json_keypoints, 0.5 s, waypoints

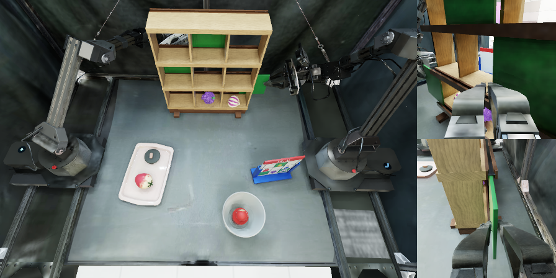R 312 -241 114, -2 97 -25, 100 2 0, 5. L 334 52 193, -75 -66 0, -66 75 0, 0. Camera -259 -7 723, 46 -1 -89, 1 -100 2
{"right": {"points": [313.6, -357.5, 144.0, 299.1, -241.4, 114.3, 324.1, -241.0, 114.3]}, "left": {"points": [424.6, 131.0, 192.9, 327.7, 59.5, 192.9, 340.9, 44.5, 192.8]}}

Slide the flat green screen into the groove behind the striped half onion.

{"right": {"points": [313.6, -325.6, 142.3, 301.1, -209.8, 111.3, 322.8, -209.5, 111.3]}, "left": {"points": [424.6, 131.0, 193.0, 327.7, 59.5, 193.0, 340.9, 44.5, 192.9]}}
